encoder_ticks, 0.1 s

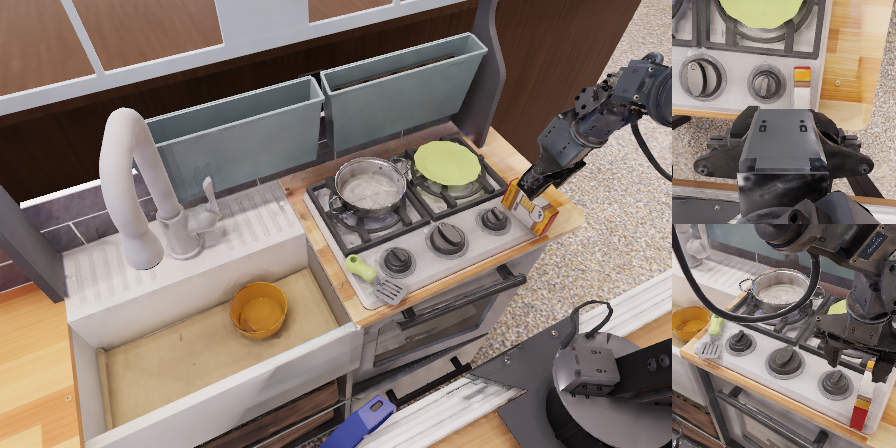R joints -34 -9 40 11 51 -45, 220 -120 92, 21 3 -98, 7 -100 -2, 40. Camera 2 283 491, 54 -28 -79, -46 -89 0
1666,1942,2500,2178,2624,1534,40

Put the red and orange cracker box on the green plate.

1640,1959,2509,2198,2590,1494,40
